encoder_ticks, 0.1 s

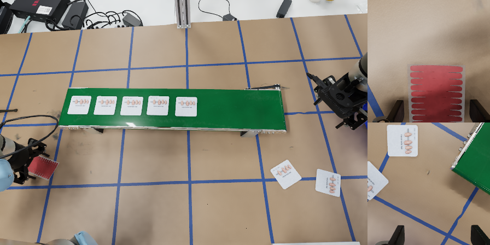R joints 70 -92 116 -115 -90 -140, 464 -413 169, -1 1 -100, 88 48 0, 83. L joints -49 -100 -136 -36 89 -28, 383 524 9, 0 0 -100, 93 -37 0, 79. Camera 173 -22 811, 41 4 -91, -2 -100 -5
2840,1005,3370,735,1025,461,83,1486,915,504,1638,3065,1728,79

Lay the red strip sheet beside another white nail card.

2840,1005,3370,735,1025,461,83,1486,915,504,1638,3065,1728,77
